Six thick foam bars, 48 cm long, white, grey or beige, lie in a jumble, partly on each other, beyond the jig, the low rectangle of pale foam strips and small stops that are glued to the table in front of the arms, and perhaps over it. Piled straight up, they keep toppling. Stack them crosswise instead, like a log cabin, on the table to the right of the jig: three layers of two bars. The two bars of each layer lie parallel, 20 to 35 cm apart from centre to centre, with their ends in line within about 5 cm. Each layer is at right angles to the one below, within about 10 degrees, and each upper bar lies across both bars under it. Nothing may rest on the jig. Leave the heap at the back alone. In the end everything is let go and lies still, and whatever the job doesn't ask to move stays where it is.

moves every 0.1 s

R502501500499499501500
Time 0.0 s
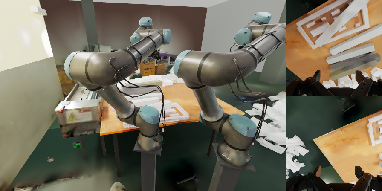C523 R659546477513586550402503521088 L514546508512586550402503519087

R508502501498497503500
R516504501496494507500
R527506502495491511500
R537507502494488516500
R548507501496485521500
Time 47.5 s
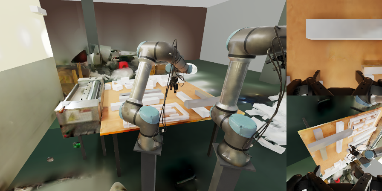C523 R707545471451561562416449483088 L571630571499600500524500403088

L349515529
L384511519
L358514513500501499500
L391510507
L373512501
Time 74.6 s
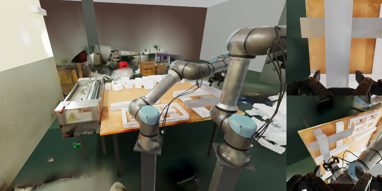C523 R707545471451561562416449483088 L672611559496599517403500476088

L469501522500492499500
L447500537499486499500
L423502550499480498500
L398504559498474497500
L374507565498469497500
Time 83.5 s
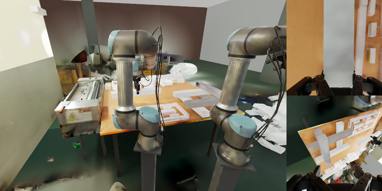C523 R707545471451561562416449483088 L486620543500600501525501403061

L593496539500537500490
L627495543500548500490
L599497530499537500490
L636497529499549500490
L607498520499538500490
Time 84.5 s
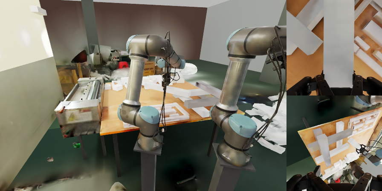C523 R707545471451561562416449483088 L558617558500600501438501421061

L613501484500538500490
L636501471499545501490
L602501475499534501490
L615502464499538501490
L611502459500537500490
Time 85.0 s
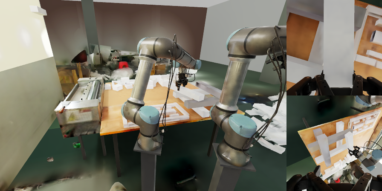C523 R707545471451561562416449483088 L594617552500600500412500453061

L596503462500533500490
L570503470500524500490
L543503481500515500490
L523502489500508500490
L511502494500504500490
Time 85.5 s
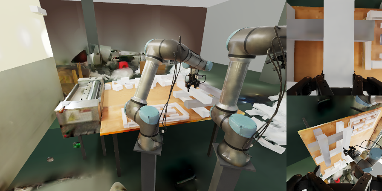C523 R707545471451561562416449483088 L614617544500600500403500475061

L505502497
L503502498
L501502499
hold
hold
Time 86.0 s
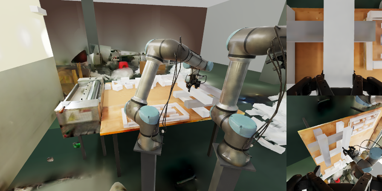C523 R707545471451561562416449483088 L615618544500600500403500476061

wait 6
L500504501
L500508502
L500512502
L500512502499500501490
L500512501
L500510500
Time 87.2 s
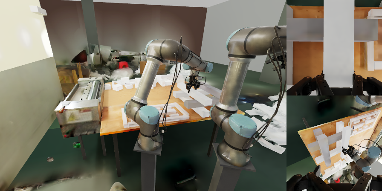C523 R707545471451561562416449483088 L615621544500600500403500476061

L500507500500500500527
L500505500500500500527
L500502500500500500527
L500499500500500500527
L500492500500500500527
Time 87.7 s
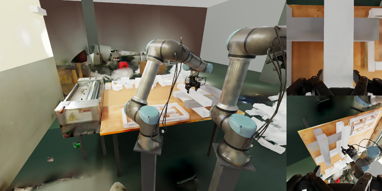C523 R707545471451561562416449483088 L615622544500600500403500476082

L500486500500500500511
L501480500
L501475500
L501478500
L501484500
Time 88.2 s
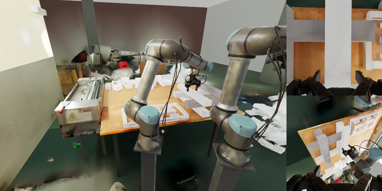C523 R707545471451561562416449483088 L615618544499600499403499476087

L501489500
L501493500
L501495500
L501497500
hold
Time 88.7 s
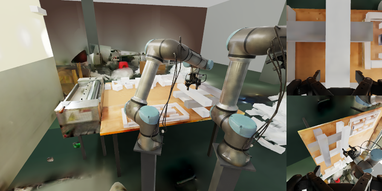C523 R707545471451561562416449483088 L615615544500600500403500476087

hold
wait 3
L500488499
L498456496
L493415489
L485380481
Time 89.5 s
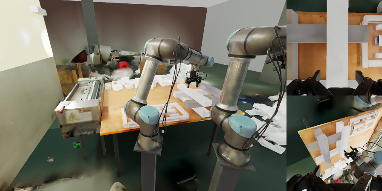C523 R707545471451561562416449483088 L615606543500600500403500476087

L486396483
L480392478
L480411479
L484435484
L489458489
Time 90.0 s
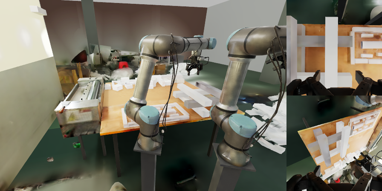C523 R707545471451561562416449483088 L610577537500600500403500476087

L494477494
L497489497
L498495499
L499498499
hold
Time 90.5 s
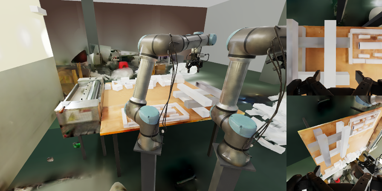C523 R707545471451561562416449483088 L609572536500600500403500476087

hold
hold
L501502501
L501502501
hold
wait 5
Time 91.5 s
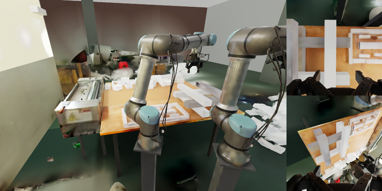C523 R707545471451561562416449483088 L609573536500600500403500476087

hold
hold
hold
hold
hold
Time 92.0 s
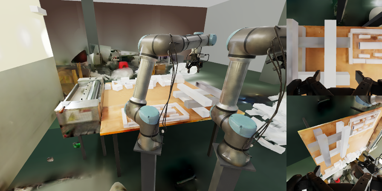C523 R707545471451561562416449483088 L609573536500600500403500476087

hold
hold
hold
hold
hold
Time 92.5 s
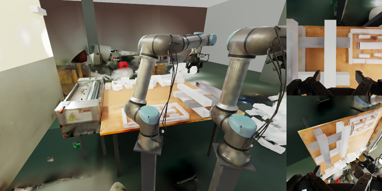C523 R707545471451561562416449483088 L609573536500600500403500476087

done
